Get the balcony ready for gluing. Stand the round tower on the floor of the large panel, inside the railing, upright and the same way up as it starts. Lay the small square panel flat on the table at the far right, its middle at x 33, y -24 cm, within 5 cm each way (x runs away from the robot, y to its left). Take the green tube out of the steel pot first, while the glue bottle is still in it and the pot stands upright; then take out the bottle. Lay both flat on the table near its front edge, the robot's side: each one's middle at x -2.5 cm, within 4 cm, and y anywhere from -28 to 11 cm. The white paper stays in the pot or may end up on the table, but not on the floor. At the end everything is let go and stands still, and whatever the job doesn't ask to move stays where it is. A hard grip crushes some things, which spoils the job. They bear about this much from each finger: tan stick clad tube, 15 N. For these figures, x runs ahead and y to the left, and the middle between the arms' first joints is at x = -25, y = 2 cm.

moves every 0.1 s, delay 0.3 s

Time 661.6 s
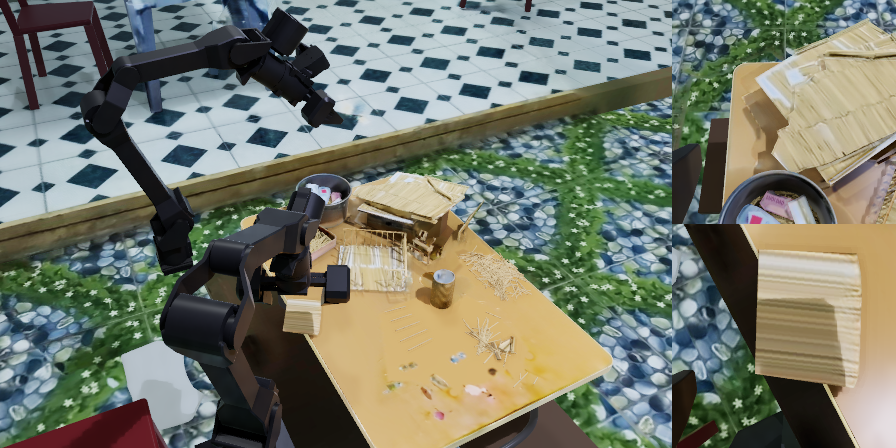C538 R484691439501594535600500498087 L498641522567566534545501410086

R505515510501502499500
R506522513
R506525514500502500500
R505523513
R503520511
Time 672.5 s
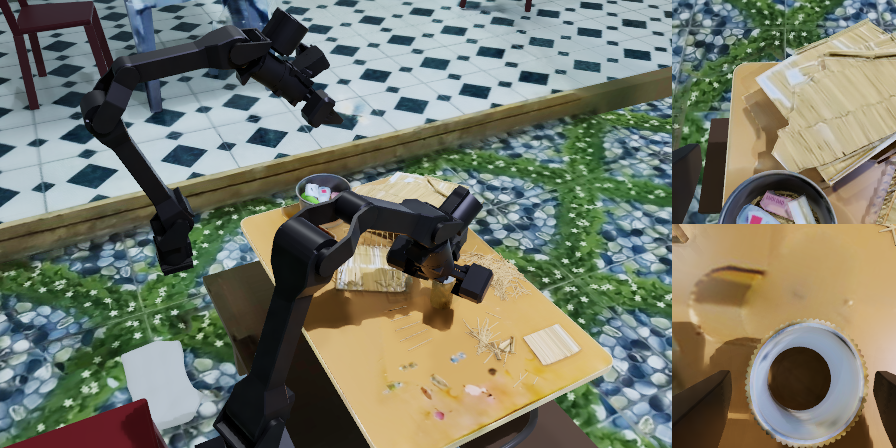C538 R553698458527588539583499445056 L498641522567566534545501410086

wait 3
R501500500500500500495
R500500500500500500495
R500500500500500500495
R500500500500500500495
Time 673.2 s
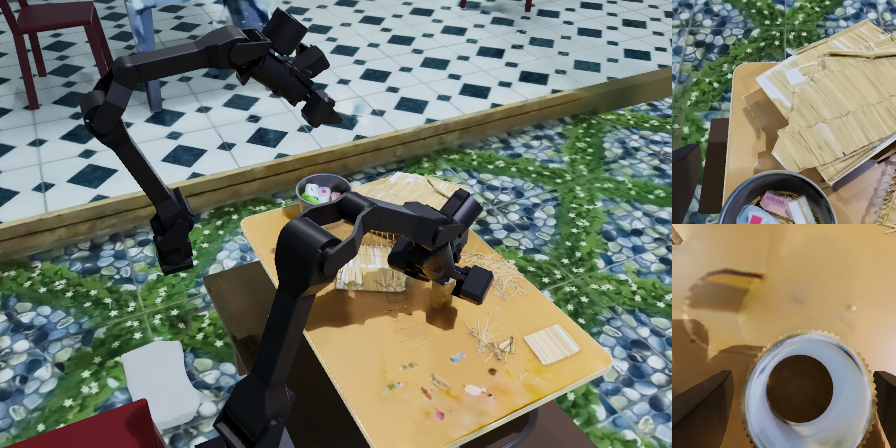C538 R553698458527588539583499445053 L498641522567566534545501410086

R500500500500500500495
R500500500500500500495
R501500500500500500495
hold
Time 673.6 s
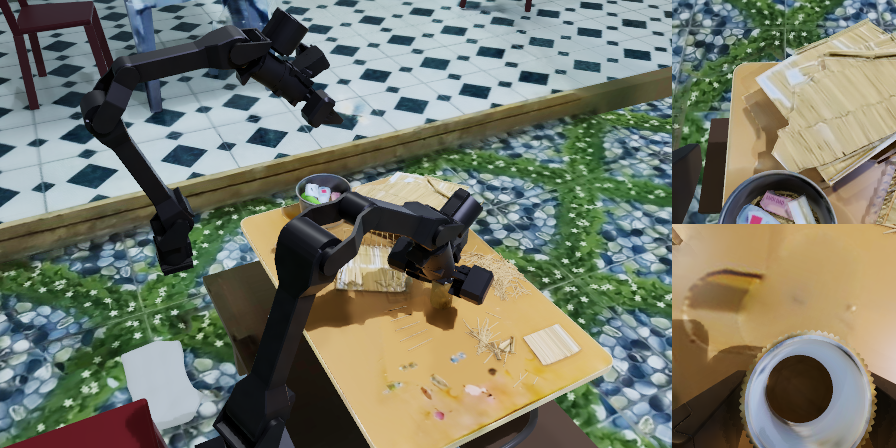C538 R553698458527588539583499445045 L498641522567566534545501410086

hold
hold
R499501500500500500495
R500500501500500500509
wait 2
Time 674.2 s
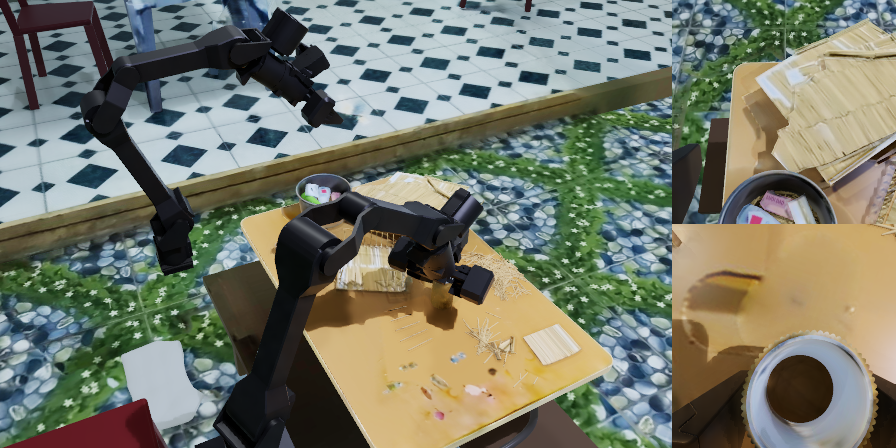C538 R553698458527588539583499445041 L498641522567566534545501410086

hold
hold
hold
hold
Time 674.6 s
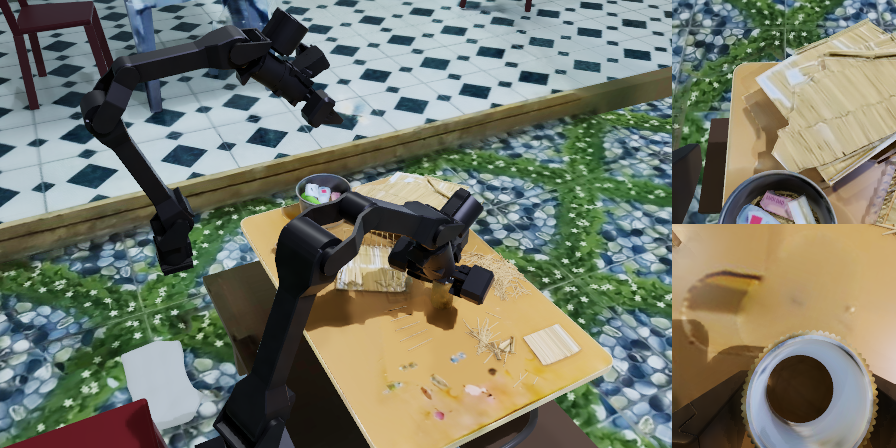C538 R553698458527588539583499445042 L498641522567566534545501410086

hold
R499489499
R497478497
R495463497
R494454497
R486458506501498500500
R478468514501496500500
R464483527500494500500
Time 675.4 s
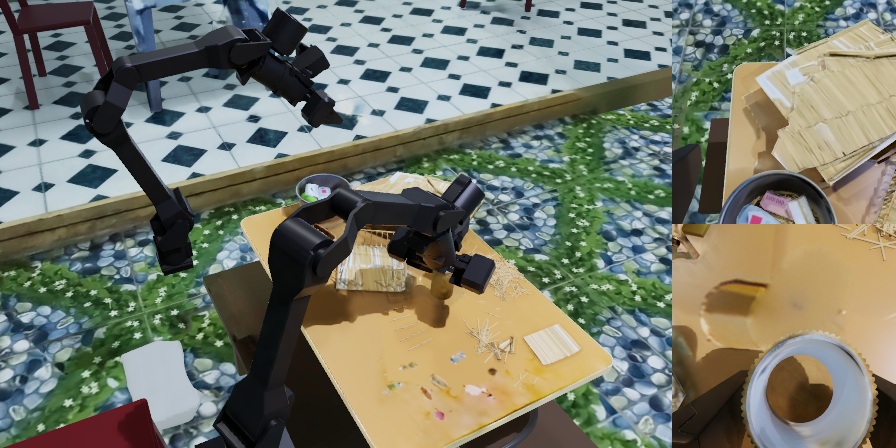C538 R552686457527588539583499445042 L498641522567566534545501410086

R457491536500494500500
R454496540500493500500
R455497539500493500500
R462504533500495500500
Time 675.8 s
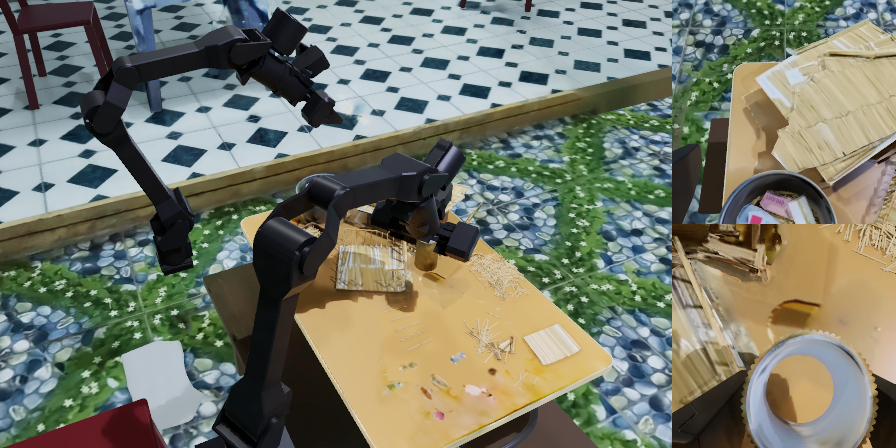C538 R539677467524588541587499451042 L498641522567566534545501410086

R469510527500497500500
R482524516500498500500
R490536508
R497537502
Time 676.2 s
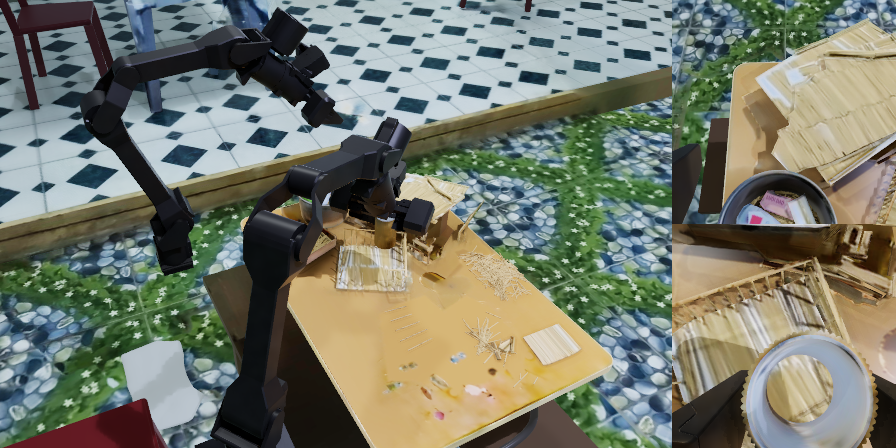C538 R523679480521588543591499458042 L498641522567566534545501410086

R499532501
R501521501
R501515500
R500510500
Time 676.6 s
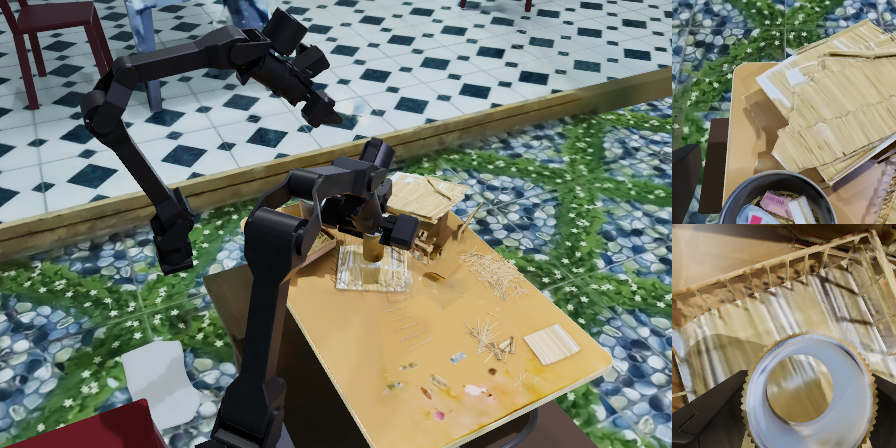C538 R520692482520588543591499459042 L498641522567566534545501410086

R500509500
R500505500
R500502500
hold
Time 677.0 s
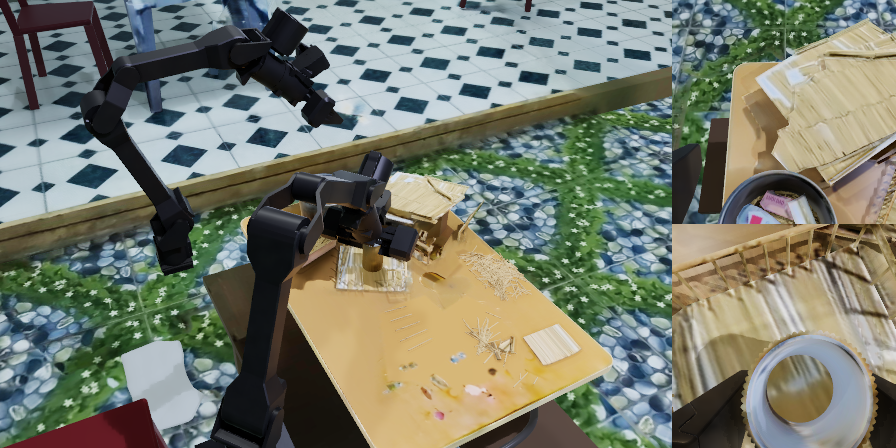C538 R520697482521588543591499459042 L498641522567566534545501410086

hold
R500499500500499500519
R500500500500499500519
R500500500500500500509
hold
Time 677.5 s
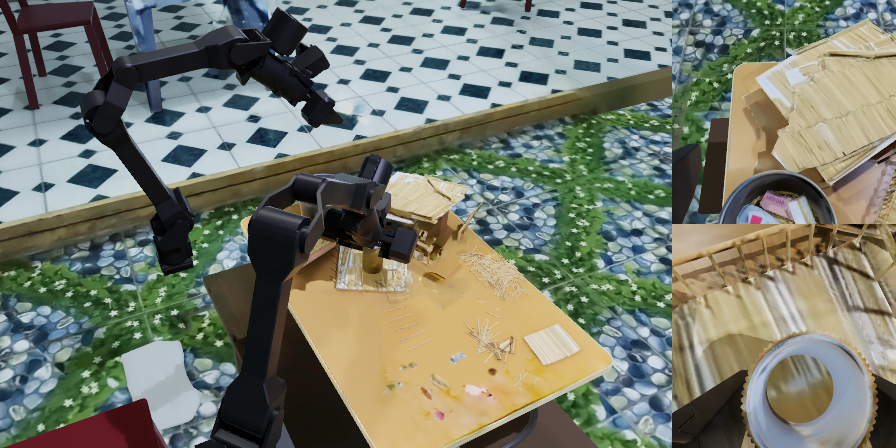C538 R520698482521588543591499459051 L498641522567566534545501410086

hold
hold
hold
R498490495 L499507498504505509460
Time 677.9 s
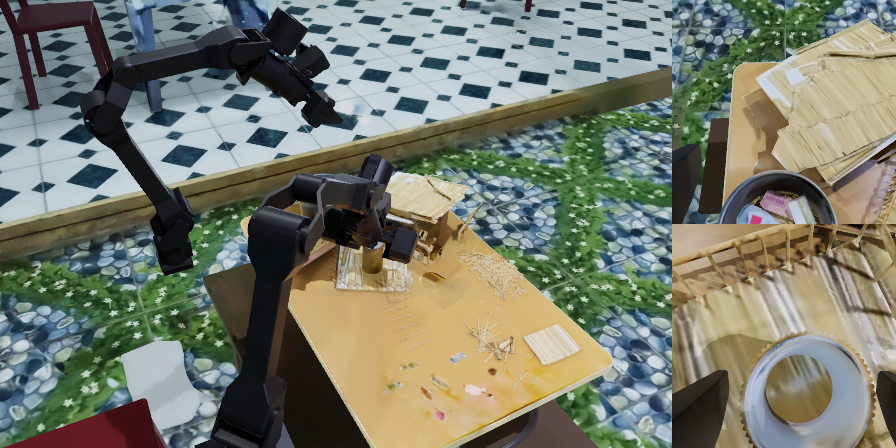C538 R520698482521588543591499459060 L498641522567566534545501410086

R496480489 L498513497507511518460
R492466480 L497515496509515522460
R491457473 L497516496508515522480
R498459459502504499500 L498516496508516522500
R506465448503508499500 L498516496507517522500
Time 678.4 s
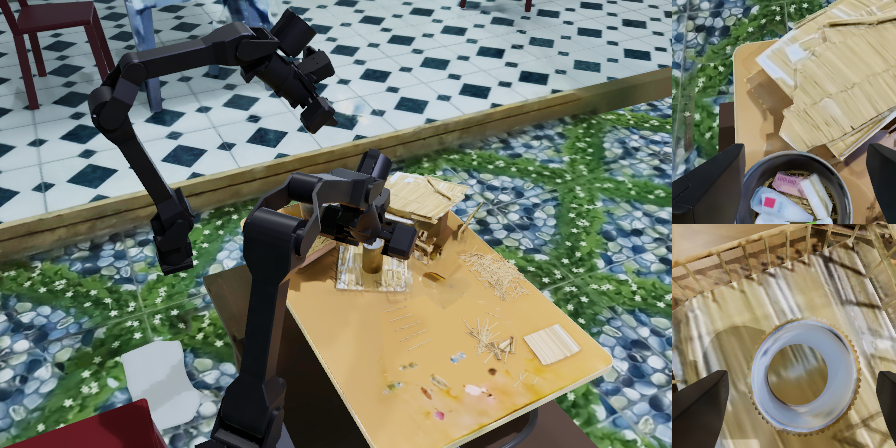C538 R519691478521588543591499459060 L497645521558576531531514406028

R513475437503512499500 L497514496506517521500
R517478432503514498500 L497515496506518521500
R519481430503516498500 L498515496505519521500
R519481430503518498500 L498515496504519521500
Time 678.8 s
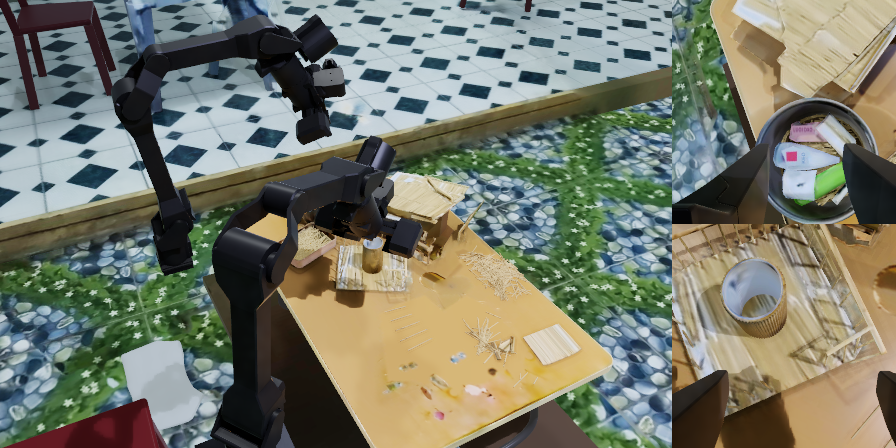C538 R521675458526586544587499450060 L496651519539588526503527404030

R519480430503520497500 L497514496503519520500
R519480430502522497500 L497514497503519519500
R519480430502524497500 L497514497503520518500
R519480431502524497500 L498514497503520516500
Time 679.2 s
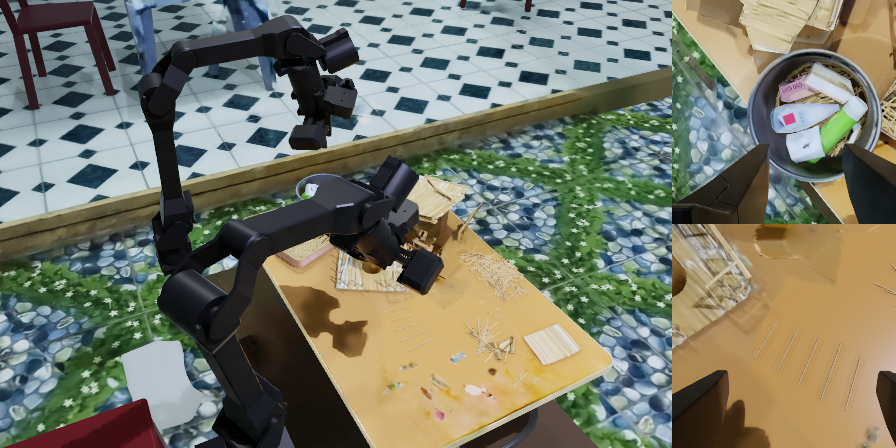C538 R529667431539583540572499430060 L494657518519596522469527409030

R517482437502523497500 L498514497503520513500
R516483442502522497500 L499514497504520511500
R512486454501518498500 L498514497503519512500
R510489462501515498500 L499514498502519514500
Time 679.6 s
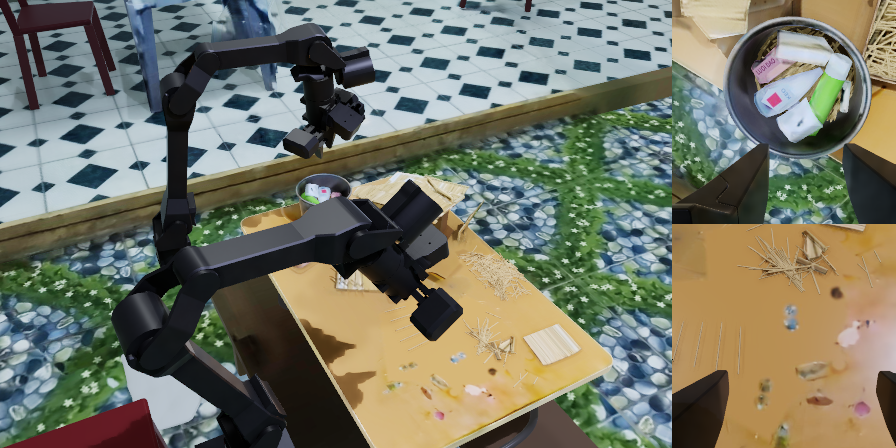C538 R538659403554580526545499411060 L493662516503598522441519422030

R507492474500511498500 L499519499500511513500
R505494481500508499500 L499524498498504510500
R502497492500503500500 L499522498497500507500
R500499497 L499518499497500505500
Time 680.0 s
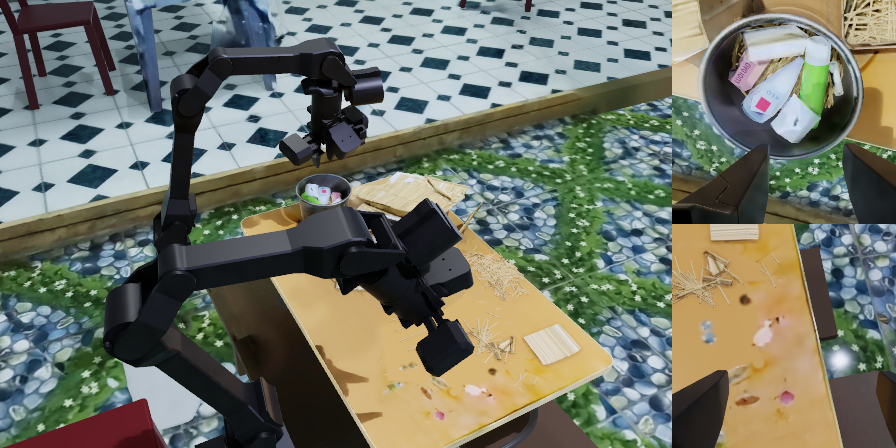C538 R542655388561578515524499403060 L493668516492597524421508440030

L500509500
L500504500
hold
hold
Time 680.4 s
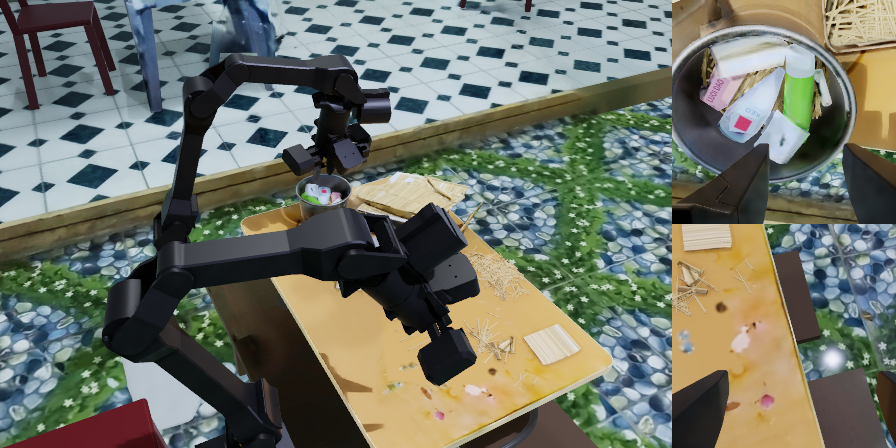C538 R543654385561578512521499402060 L492676515485597520421500439030

hold
L498509503500501502500
L496519507500502503500
L495526509499502503500
L495527509
L496527507
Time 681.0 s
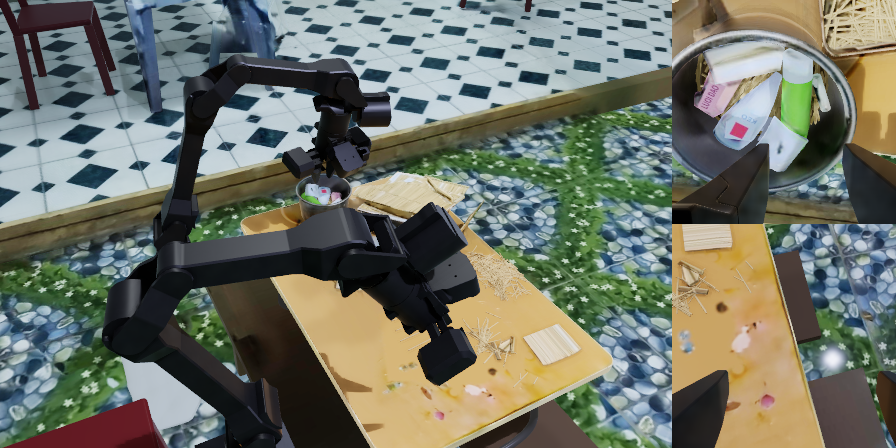C538 R543654385561578512521499402060 L491679516483596520420498440030

L496526506
L496522505
L497518504
L498514504
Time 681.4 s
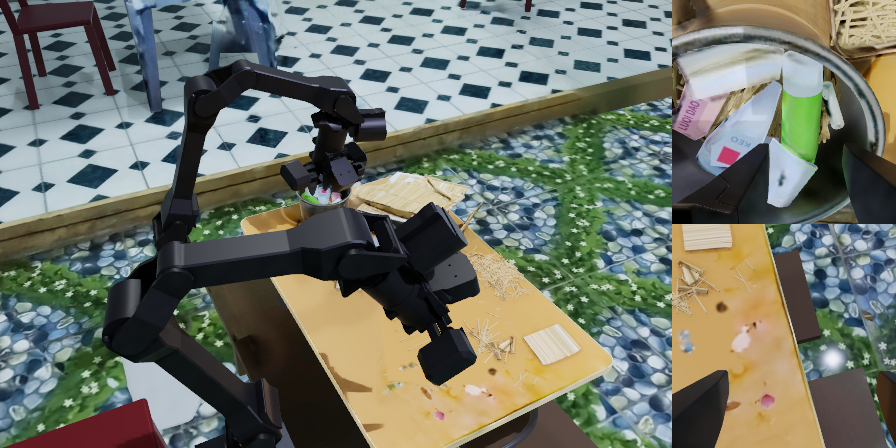C538 R543654385561578512521499402060 L489690519482596519420497440030

L498512503
L499507501
L500503501
L501500500
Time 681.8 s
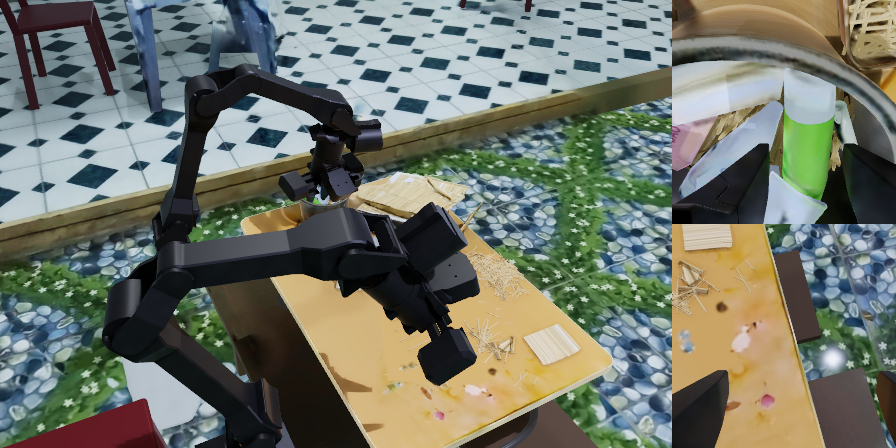C538 R543654385561578512521499402060 L488696520482597519420497440030

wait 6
L500500500500501501495
L500500500500501500495
L500500500500500500492
L499500500500500500492
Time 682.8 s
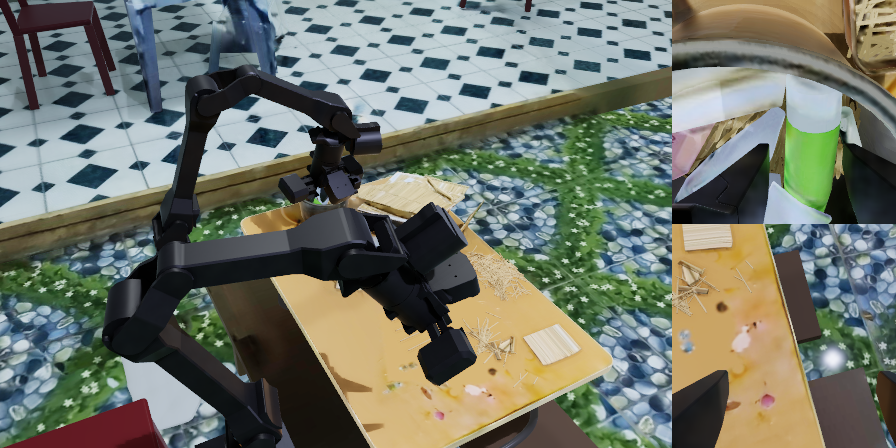C538 R543654385561578512521499402060 L488697520482596519420497441027

L500499500500500500495
L500500500500500500492
L500500500500500500495
L500500500500500500495
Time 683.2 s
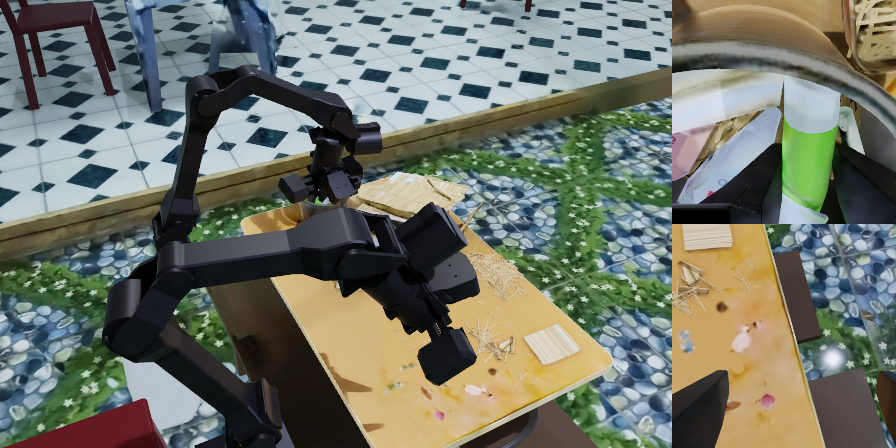C538 R543654385561578512521499402060 L488697520482596520419497441019

L500500500500500500506
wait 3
L500496500492500495500
L500493499485500490500
L500491498480500487500
L503490497479500485500
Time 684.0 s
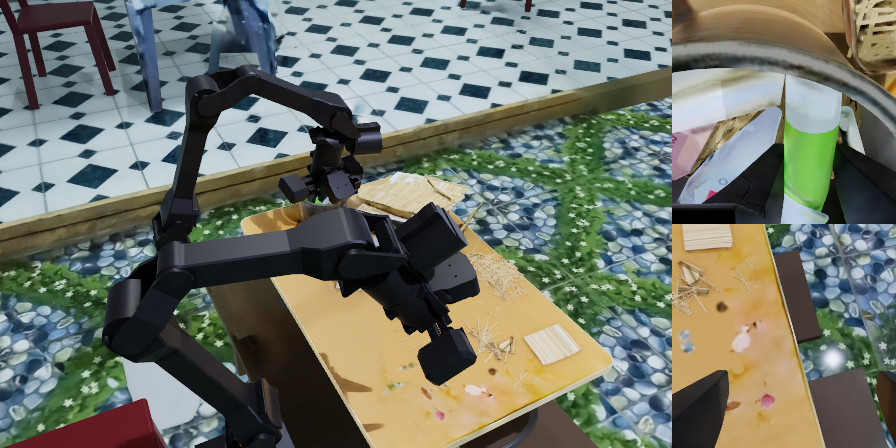C538 R543654385561578512521499402060 L488696520483597517420497441018

L504488495478500484500
L505487492477500484500
L508479488485500489500
L511473485493500495500
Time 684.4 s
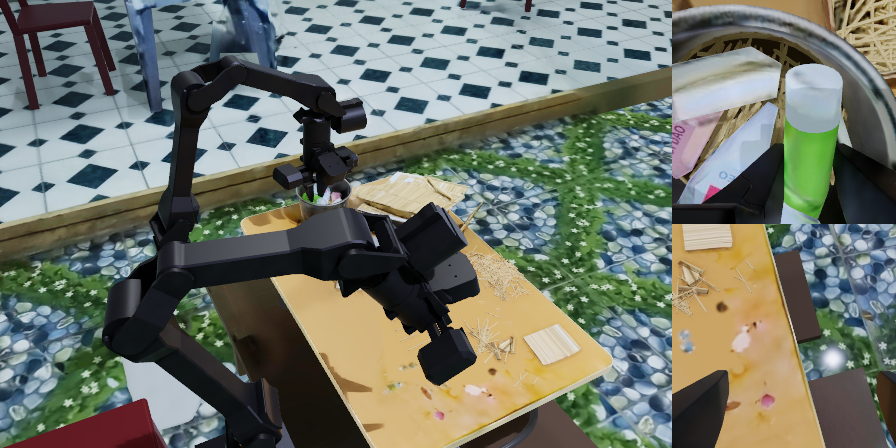C538 R543654385561578512521499402060 L489692519504599488420496440018

L512469480500500500500
L510470477501500503500
L507482464501499507500
L504494454501497511500
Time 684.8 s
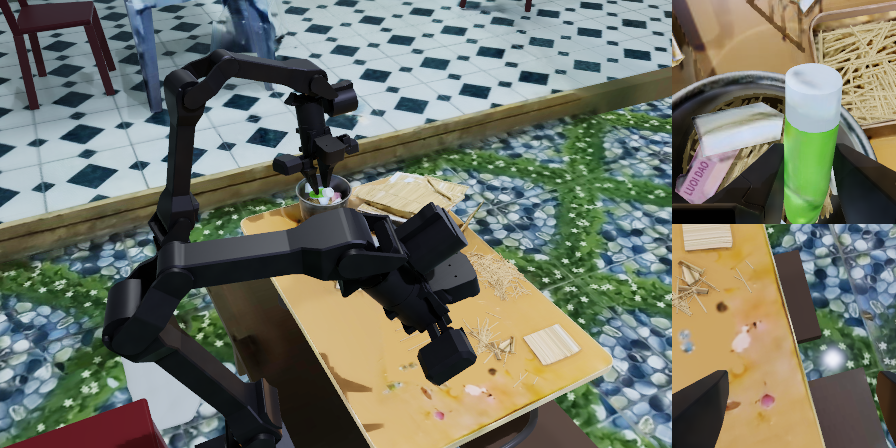C538 R543654385561578512521499402060 L493683513514596475420496441018

L503503440503496514500
L503503432504496515500
L503504428506497514500
L503504428508497513500
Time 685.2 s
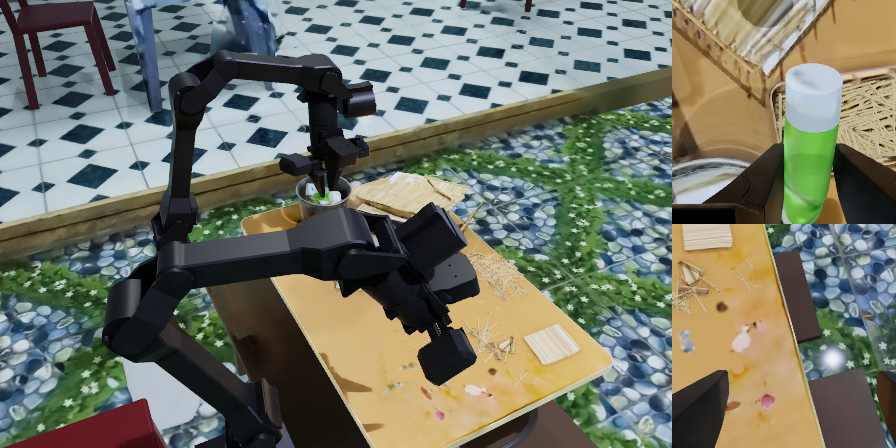C538 R543654385561578512521499402060 L496678496502598478422487439018

L503504428510496507500
L504504427510496502500
L506512431511492500500
L508520434512490500500
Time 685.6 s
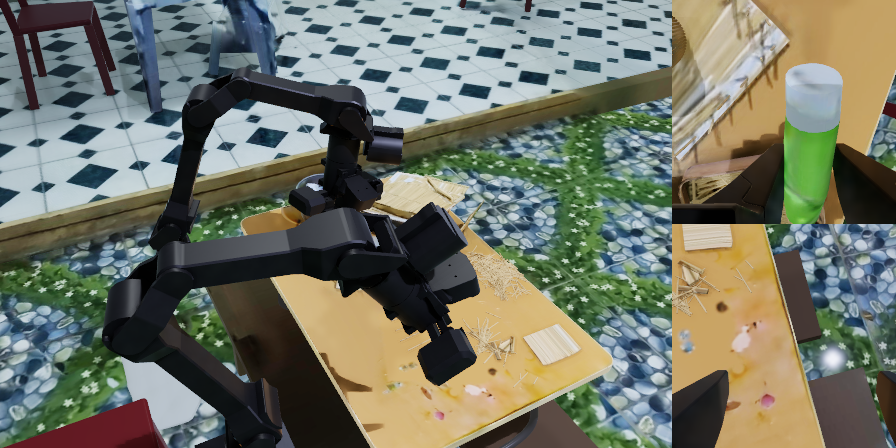C538 R543654385561578512521499402060 L497680468485598489427482434018

L509531446511488501500
L509537457511487501500
L508537474509489502500
L505534482508493503500
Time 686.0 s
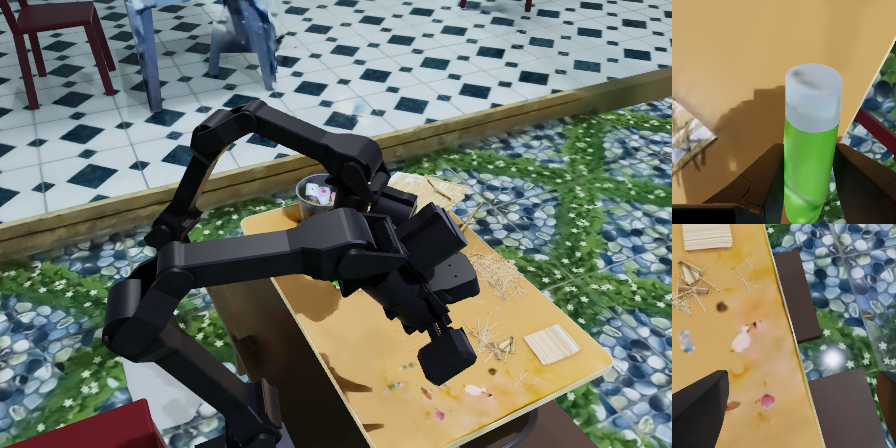C538 R543654385561578512521499402060 L501687442486599504436494424018

L502525492505497504500
L500520497503499504500
L500513500
L500510500
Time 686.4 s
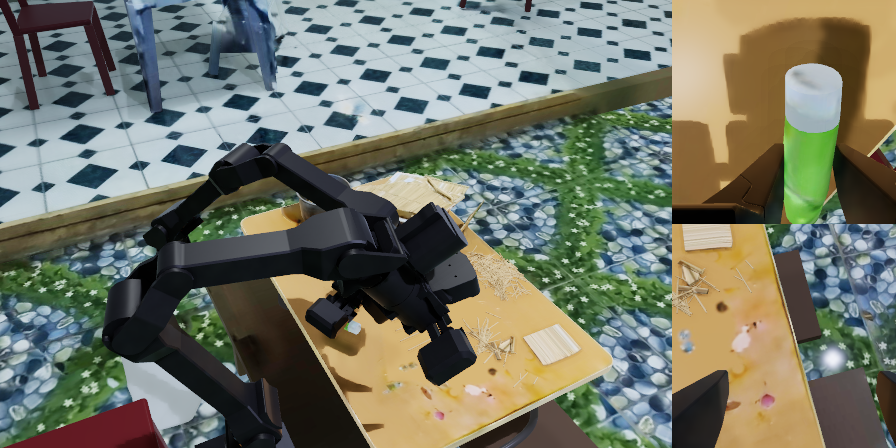C538 R543654385561578512521499402060 L503701434481597513445501417018

L500506500
L500503501
hold
hold
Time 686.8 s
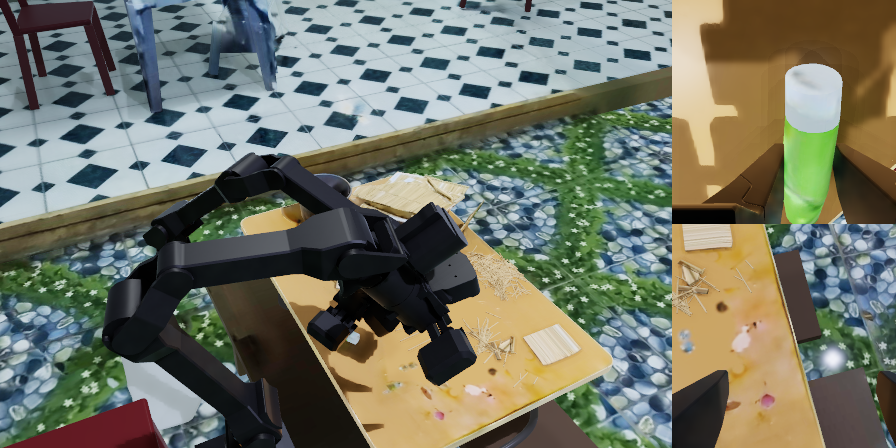C538 R543654385561578512521499402060 L503705434479597514444500417018

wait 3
L500500500500500500514
L500500500500500500513
L500500500500500500508
hold
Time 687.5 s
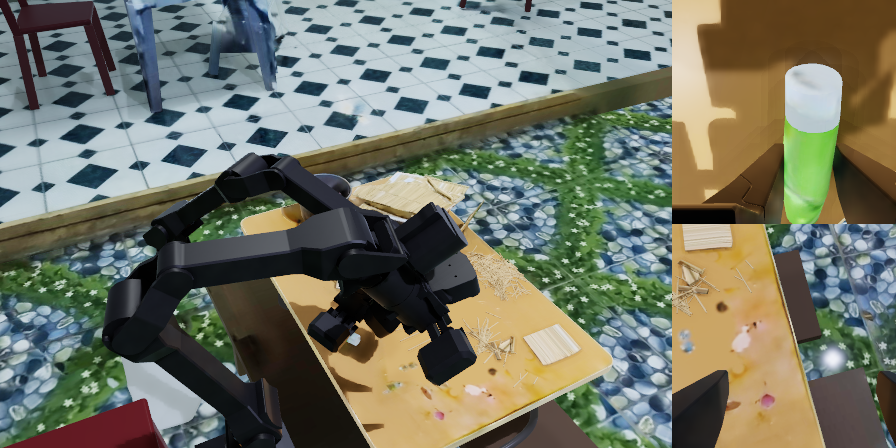C538 R543654385561578512521499402060 L503706434479597514444500417022

hold
hold
hold
L502489499499500498500
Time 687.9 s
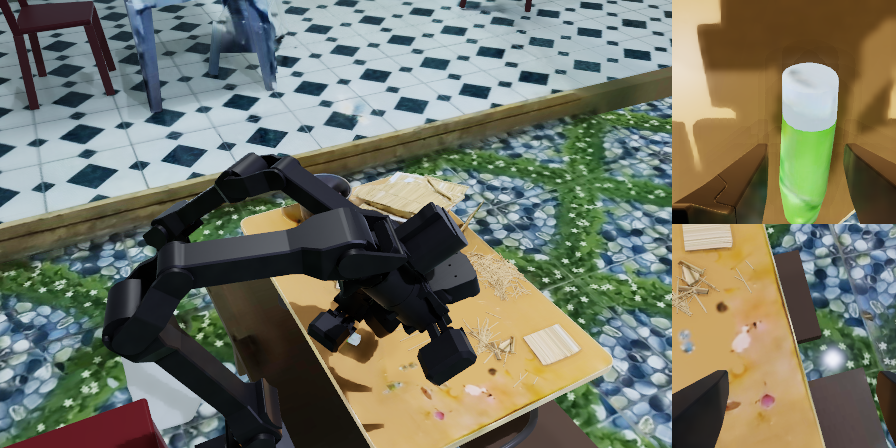C538 R543654385561578512521499402060 L503706434479597514444500417031

L504479498498500497500
L502466505497505495500
L499459512495510495500
L493458530495517496500
L488460543495523498500
L487471557496523500500
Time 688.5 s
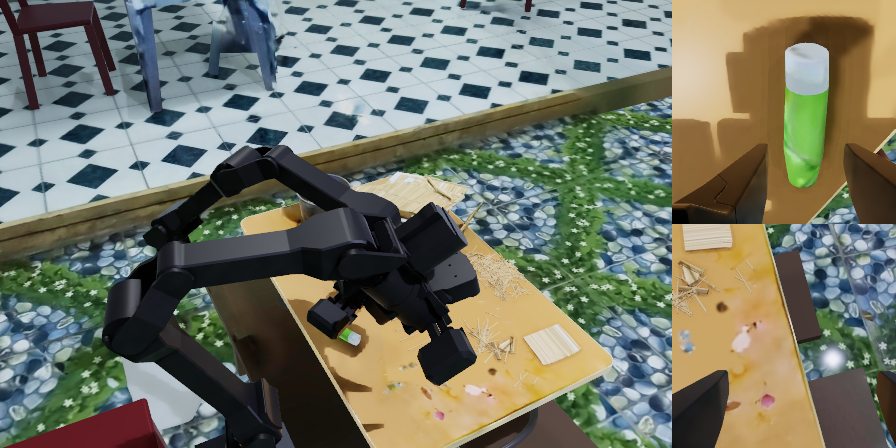C538 R543654385561578512521499402060 L504694436485598511439500421031

L489480565497522501500
L492490569498519502500
L494494570498516502500
L495496570497515500500
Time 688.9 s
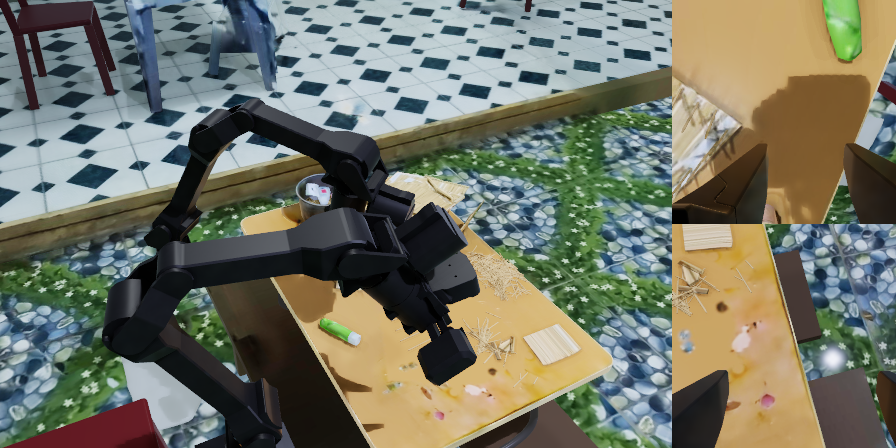C538 R543654385561578512521499402060 L499681457488599508419494442031

L495496570497514497500
L495496569499513496500
L495497568500513497500
L495497561500513498500
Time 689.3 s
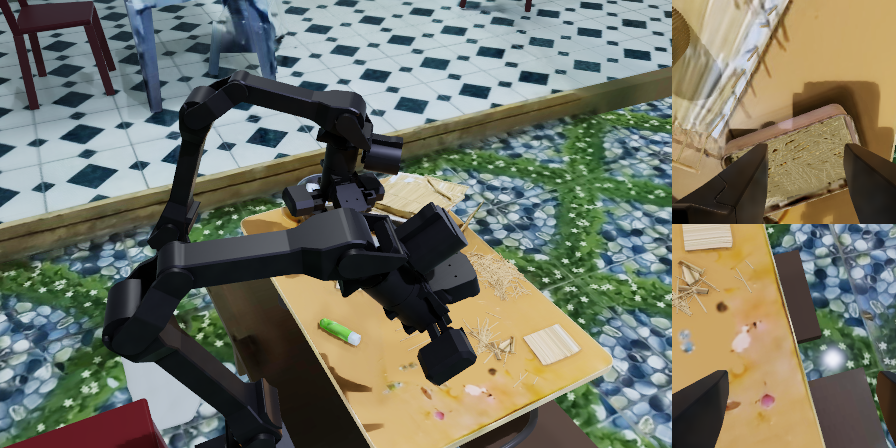C538 R543654385561578512521499402060 L496679485489599504408491461031

L496497554500511498500
L497497544501509498500
L498497537501508498500
L499499526501506499500
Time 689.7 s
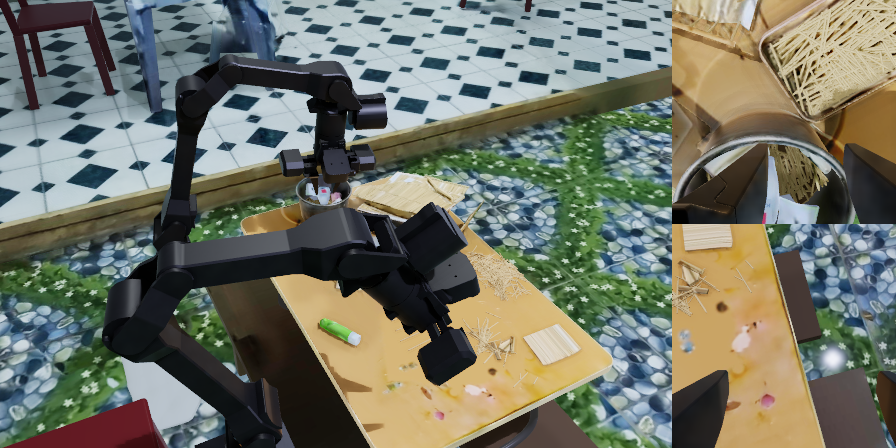C538 R543654385561578512521499402060 L493677509493600504403494477031

L499499518501504500500
L500500508
L501500503
hold
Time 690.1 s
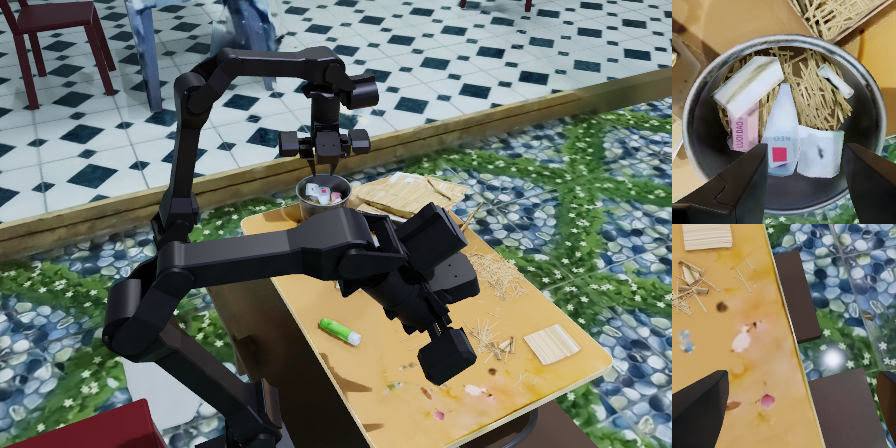C538 R543654385561578512521499402060 L492677520496600505401496485031

hold
hold
hold
L500512500
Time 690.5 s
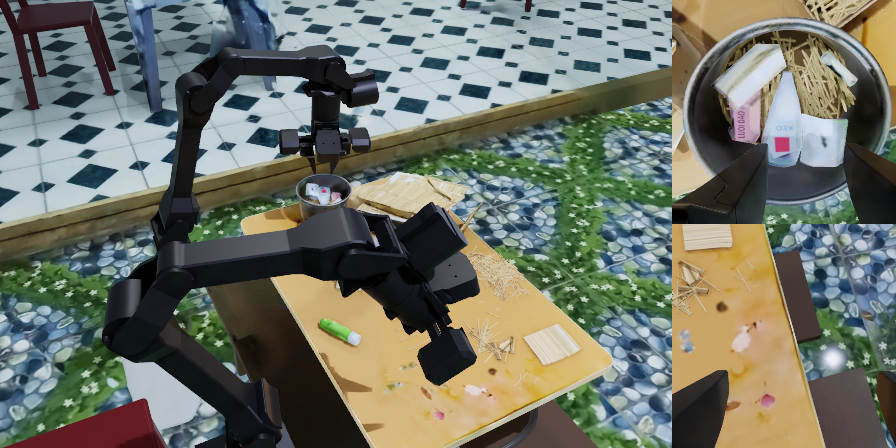C538 R543654385561578512521499402060 L492677521495600505401496485031

L500524500
L500533501
L500534501499500499500
L500530502
L499525502
L500519503
